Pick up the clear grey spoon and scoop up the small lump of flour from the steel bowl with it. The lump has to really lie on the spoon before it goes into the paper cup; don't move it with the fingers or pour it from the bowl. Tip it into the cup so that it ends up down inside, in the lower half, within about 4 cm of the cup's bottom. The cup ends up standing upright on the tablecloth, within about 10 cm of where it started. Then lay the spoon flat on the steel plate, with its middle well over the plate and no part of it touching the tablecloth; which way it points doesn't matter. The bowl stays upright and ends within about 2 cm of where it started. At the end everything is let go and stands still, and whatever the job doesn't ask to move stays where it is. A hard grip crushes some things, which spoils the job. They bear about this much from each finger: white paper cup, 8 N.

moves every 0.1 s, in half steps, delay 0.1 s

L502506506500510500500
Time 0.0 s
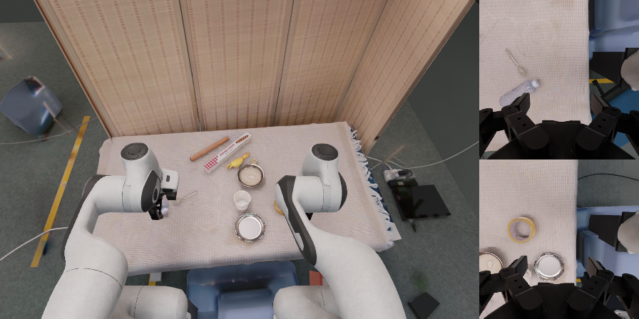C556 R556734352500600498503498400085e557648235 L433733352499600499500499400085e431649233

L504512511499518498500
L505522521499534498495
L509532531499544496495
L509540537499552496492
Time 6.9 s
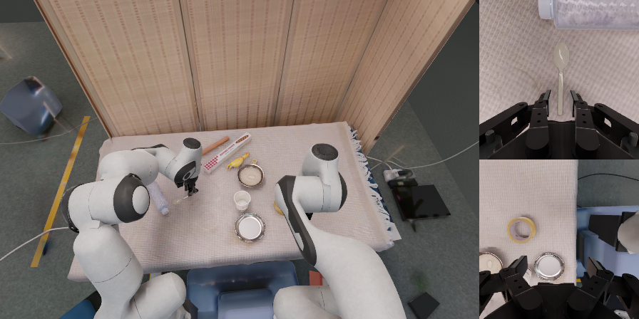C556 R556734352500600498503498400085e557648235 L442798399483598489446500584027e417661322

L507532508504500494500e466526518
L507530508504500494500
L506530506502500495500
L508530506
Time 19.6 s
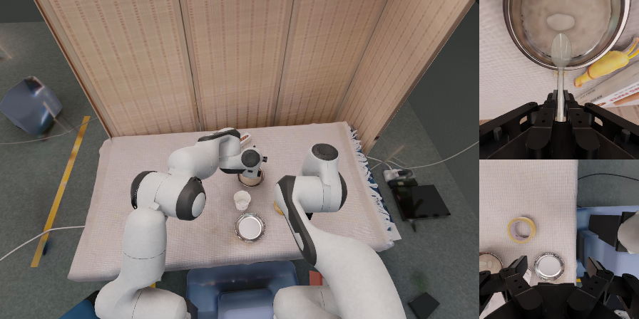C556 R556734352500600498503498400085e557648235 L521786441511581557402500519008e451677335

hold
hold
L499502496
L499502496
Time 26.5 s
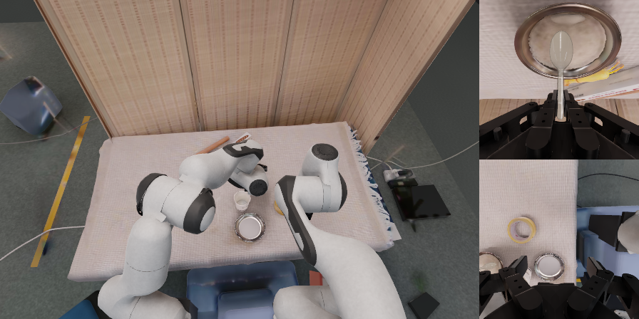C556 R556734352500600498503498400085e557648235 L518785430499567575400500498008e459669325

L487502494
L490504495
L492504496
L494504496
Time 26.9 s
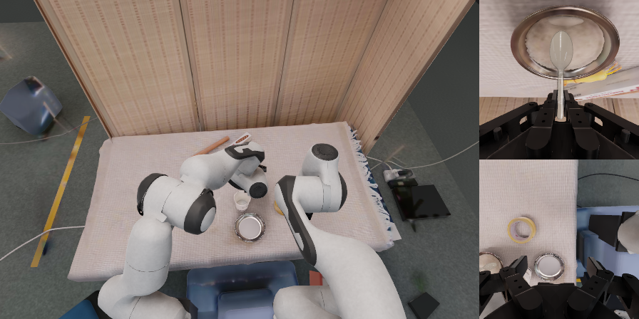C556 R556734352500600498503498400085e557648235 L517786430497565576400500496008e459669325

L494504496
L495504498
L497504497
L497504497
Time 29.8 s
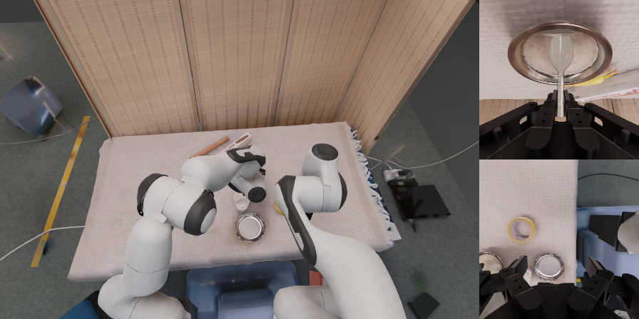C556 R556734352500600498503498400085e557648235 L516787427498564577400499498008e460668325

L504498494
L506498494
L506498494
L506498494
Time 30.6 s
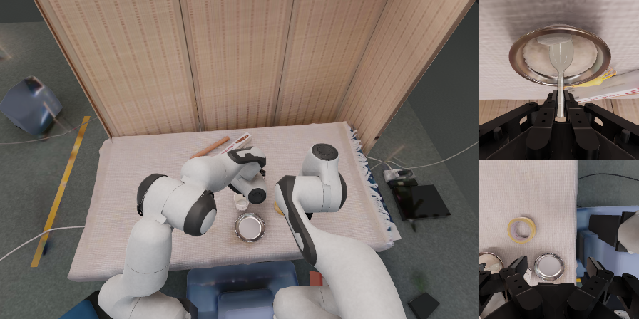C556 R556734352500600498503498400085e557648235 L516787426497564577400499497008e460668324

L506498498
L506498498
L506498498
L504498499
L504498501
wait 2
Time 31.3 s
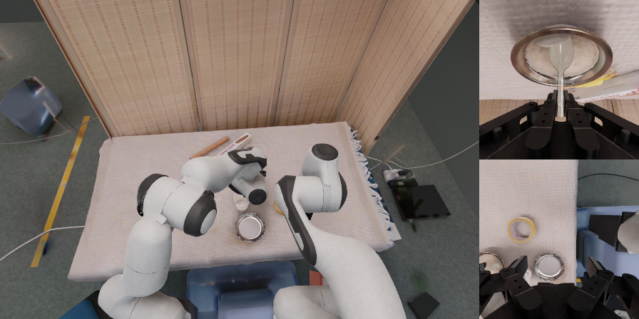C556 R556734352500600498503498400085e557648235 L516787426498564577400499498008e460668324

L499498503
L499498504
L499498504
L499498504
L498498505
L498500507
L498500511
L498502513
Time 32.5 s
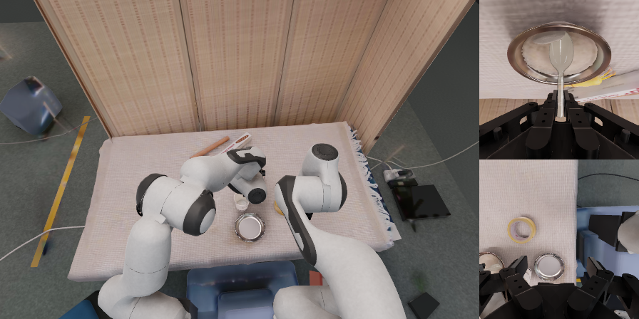C556 R556734352500600498503498400085e557648235 L515787427497564577400500496008e459668324

L500500517498478501493
L502502512498474501493
L503506509497476503493
L505508507497478503493
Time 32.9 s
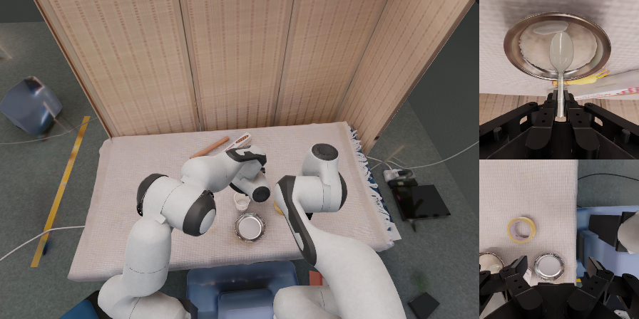C556 R556734352500600498503498400085e557648235 L514786428490564576401502485008e460668324

L506512506497484503493
L507514508497488503493
L507516508497492503493
L508514510497496503493
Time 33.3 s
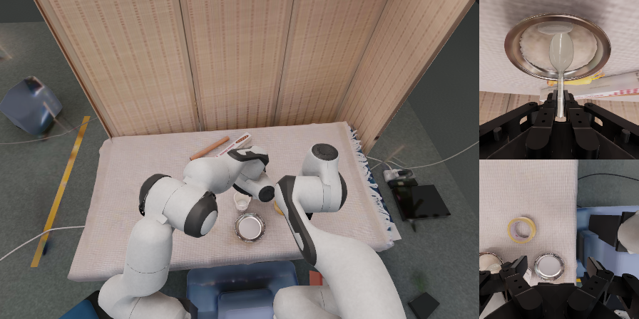C556 R556734352500600498503498400085e557648235 L513786427483563575403502477008e461668324

L508512510
L510510509
L510510509
L510508511
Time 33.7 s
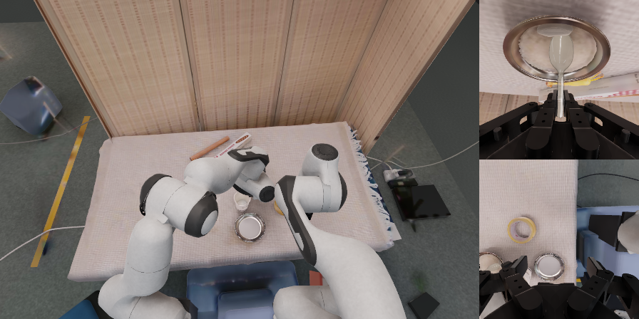C556 R556734352500600498503498400085e557648235 L513787427483564575403502476008e461668324

L510508509
L507506508
L502504506
hold
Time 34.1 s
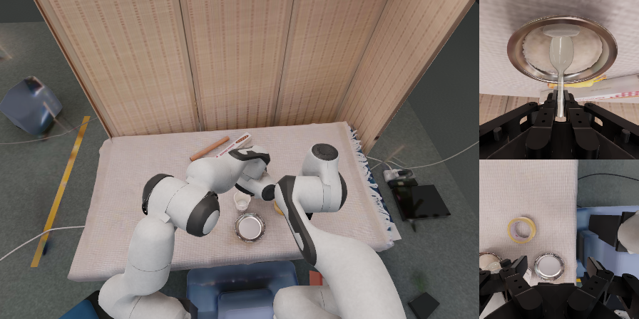C556 R556734352500600498503498400085e557648235 L515788428482564574403500476008e462670325

L496502501
L496502499
L497502497
hold
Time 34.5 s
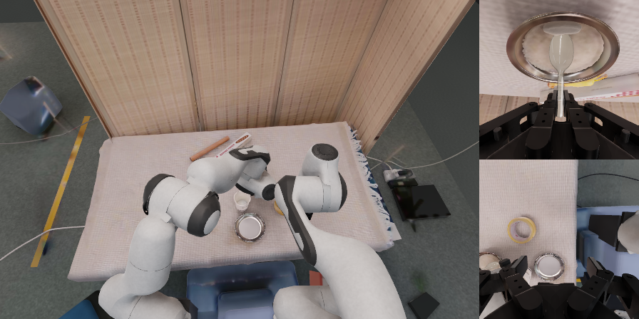C556 R556734352500600498503498400085e557648235 L515788429481564575403500476008e463670325

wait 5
L501502496
L500502494
L501502491
L502502489
L502502489
L504502486
L504502486
L503502484
L503502484
L503502484
L501500485
L501500485
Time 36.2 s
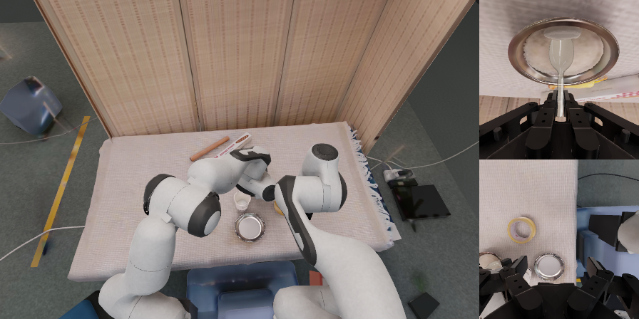C556 R556734352500600498503498400085e557648235 L515788428482564574403499476008e463670325

L501500485
L500500483
L498500484
L499498485
L498496488
L498496488
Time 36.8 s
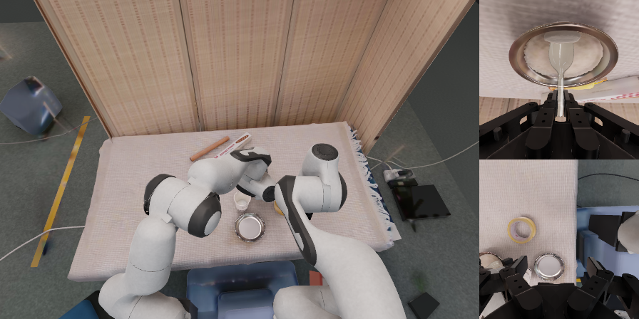C556 R556734352500600498503498400085e557648235 L515789427482564574403499477008e463670325

L499496490
L499494492
L499494496
L499492498
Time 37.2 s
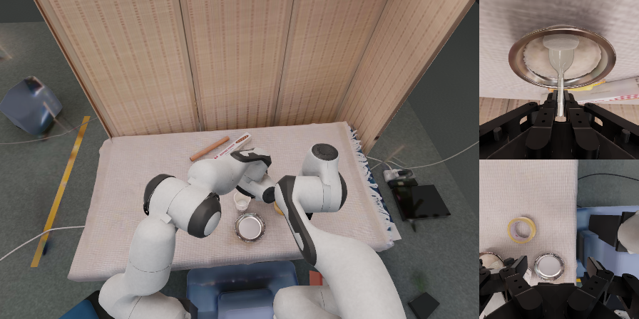C556 R556734352500600498503498400085e557648235 L515789426482565574403500476008e463670324

L501492502
L501492502
L501494504
L501494504
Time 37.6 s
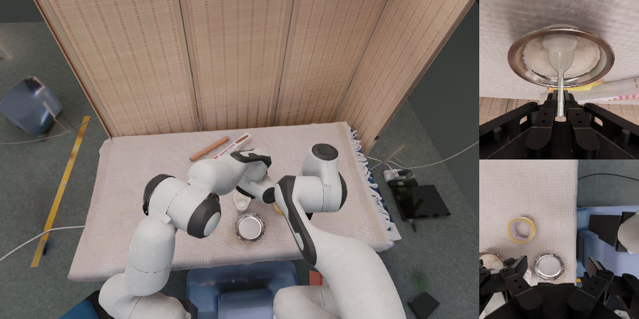C556 R556734352500600498503498400085e557648235 L515789425482565574403500476008e463669324

L501496504
L499496504
L499498504
L499498504
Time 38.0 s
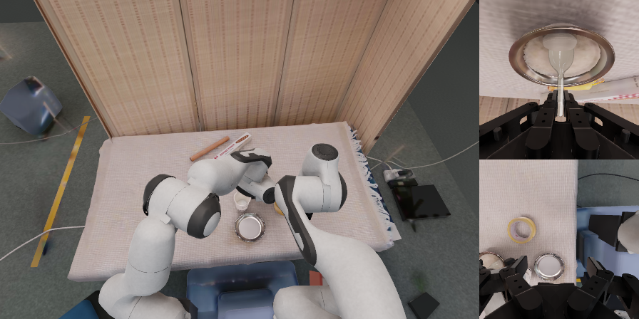C556 R556734352500600498503498400085e557648235 L515788425481564574403500476008e463669324

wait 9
L503500503498500501493
L502500506496500499493
L500502506491500499493
L500504506489500498493
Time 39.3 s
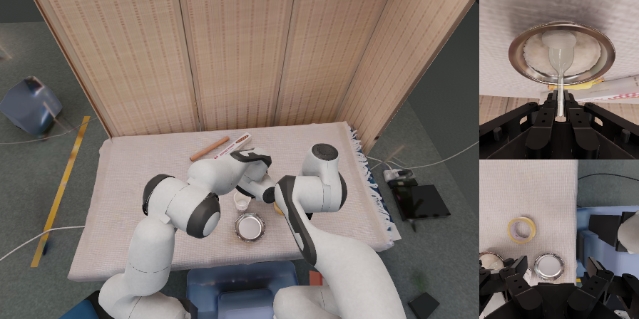C556 R556734352500600498503498400085e557648235 L515788426481564574403500476008e463669324

L499508504484500497493
L503510503480502497493
L505512502477502495493
L507514502477502495493
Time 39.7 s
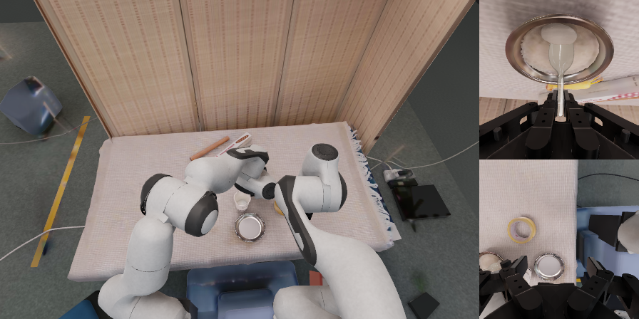C556 R556734352500600498503498400085e557648235 L514787427481568571403500475008e461669325

L508516504476502493493
L508518504476502493493
L508520506476504493493
L511522507476504492493
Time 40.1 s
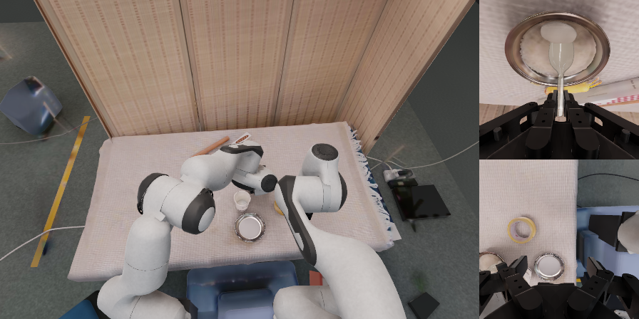C556 R556734352500600498503498400085e557648235 L513788427482574565403499474008e459669326

L512524509476504492493
L512524509476502492493
L512524511476502492493
L514524510475504490493
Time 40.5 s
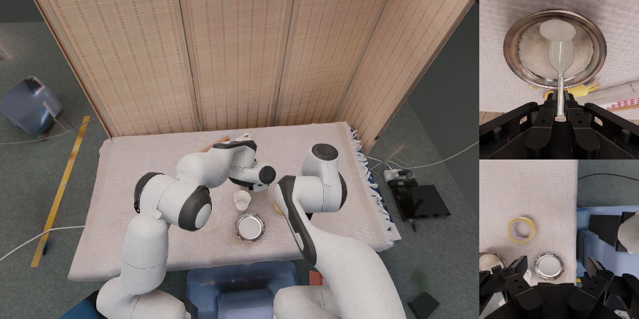C556 R556734352500600498503498400085e557648235 L513788427483579559403498474008e457669327

L515522512475504490493
L515520514475504490493
L515516514475504490493
L514514514475504490493
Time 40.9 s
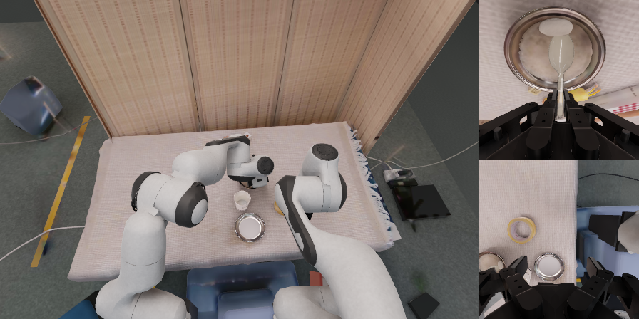C556 R556734352500600498503498400085e557648235 L513789428485585550403498474008e454671330

L513508512476502492493
L510502511478502493493
L510494509479502495493
L510490505479502495493
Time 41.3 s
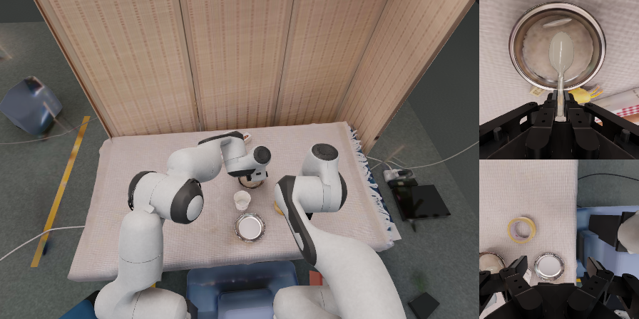C556 R556734352500600498503498400085e557648235 L513788430489590542403499475008e450672332

L511484502481502494493
L511480500483502495493
L510488499488502496493
L508496497490502497493
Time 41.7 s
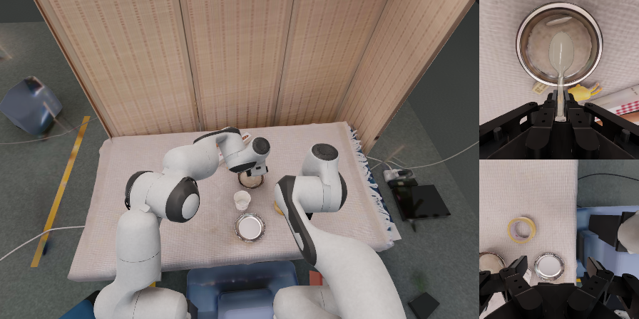C556 R556734352500600498503498400085e557648235 L513784430491593536403500475008e448672332

L507504495493502498493
L505506496493500498493
L505506496494500500493
L505506496494500500493
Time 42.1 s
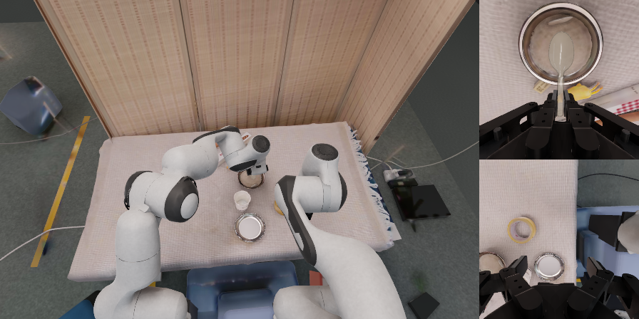C556 R556734352500600498503498400085e557648235 L514783430491593535403500475008e448671332

L506506498
L506504500
L505504502
L505504502
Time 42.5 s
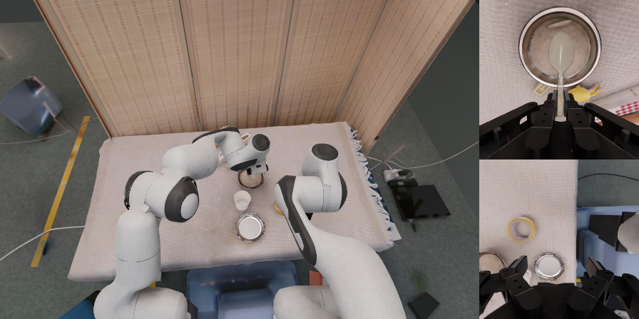C556 R556734352500600498503498400085e557648235 L514783430491594533403500475008e448671332

L503506503
L501504504
L499504503
hold
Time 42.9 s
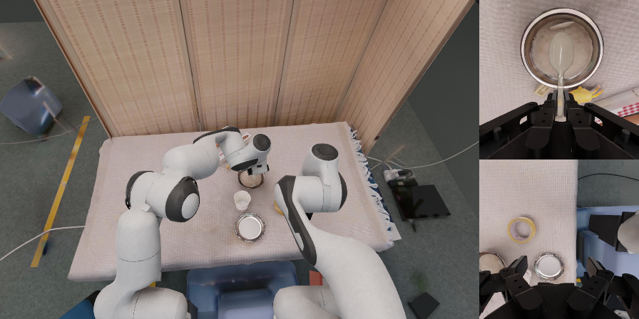C556 R556734352500600498503498400085e557648235 L515784430491594533403500476008e448672332

hold
hold
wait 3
L497494491514494504493
L493490481528486507493
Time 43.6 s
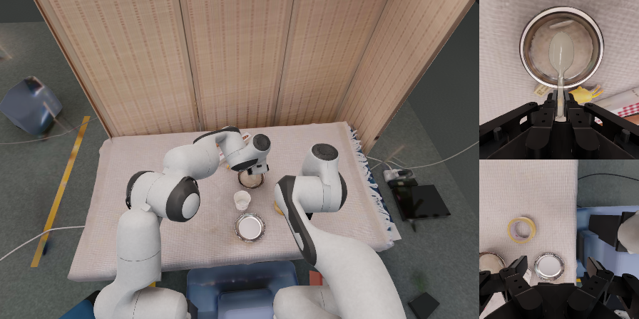C556 R556734352500600498503498400085e557648235 L514784430491594533403499475008e449672332

L495482480544486510493
L498476475553492511493
L500472475555496512493
L496472476555498510493
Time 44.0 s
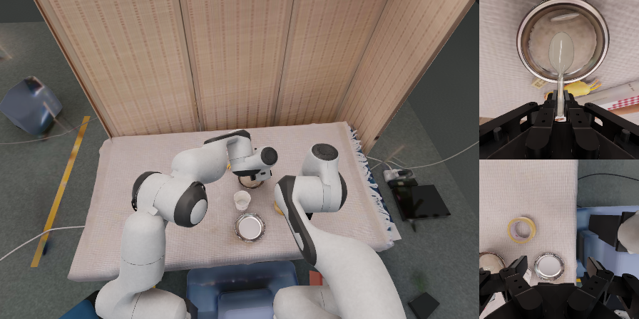C556 R556734352500600498503498400085e557648235 L515784430482585549405497470008e455671329

L492478477552500509493
L488484479548500510493
L484490480544498510493
L486494479539498507493
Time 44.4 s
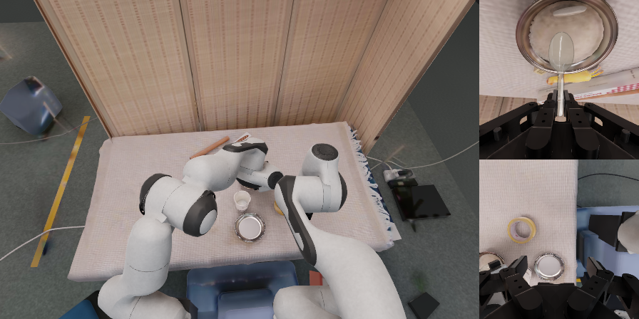C556 R556734352500600498503498400085e557648235 L516782429478570567404498471008e461669324

L490500482532498506493
L488506485527500503493
L490514489517500500493
L490522491512500498493
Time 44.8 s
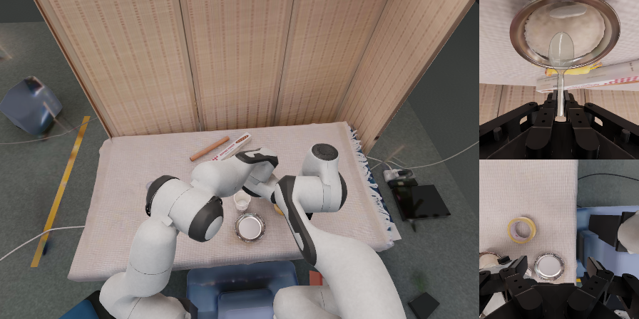C556 R556734352500600498503498400085e557648235 L515781428473557578405497470008e465669322

L491522493508500497493
L492522494505500496493
L494520494
L496518495
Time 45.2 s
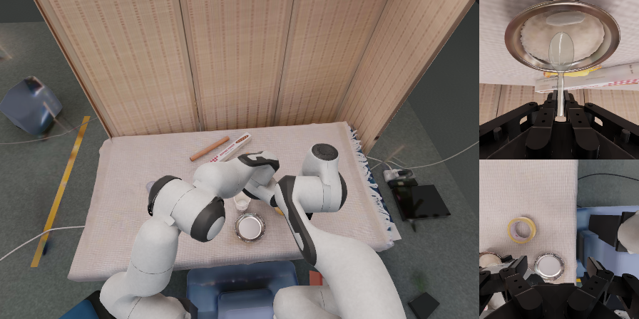C556 R556734352500600498503498400085e557648235 L514784428473554579405498469008e466670323

L498518494
L501516496
L501514496
L501510496505502496493
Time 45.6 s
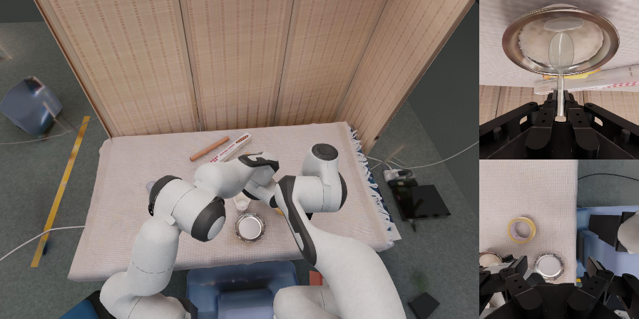C556 R556734352500600498503498400085e557648235 L514785427473555579405498469008e466670323

L501508497505502496493
L501508497505502496493
L501508496
L499508496
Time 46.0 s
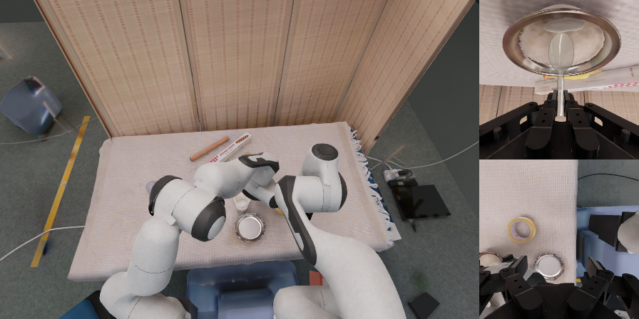C556 R556734352500600498503498400085e557648235 L514786428473554580405499469008e467671323

L498506494
L496504495
L496500495
L496500495
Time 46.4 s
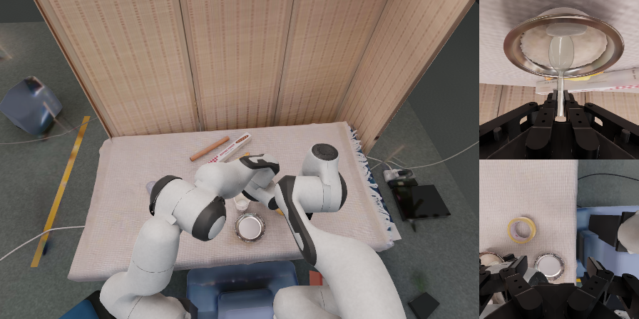C556 R556734352500600498503498400085e557648235 L515787428474553581405500470008e467671323

L496500495
L496500495
L496500495
L496500495
L496500495
L497500497
hold
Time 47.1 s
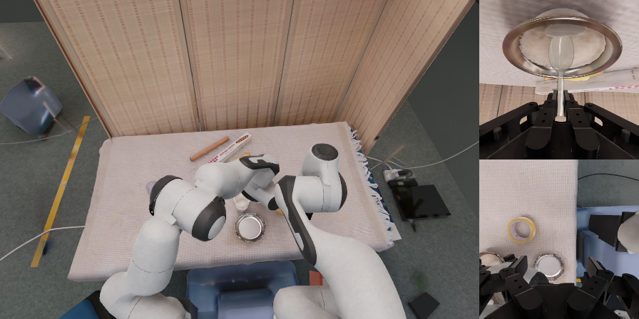C556 R556734352500600498503498400085e557648235 L514787427474553581405500470008e467671323

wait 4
L502498499
L503498497
L502500495
L504500494
L504500492
L506500492
L505500490
L507500489503500501493
L507502489
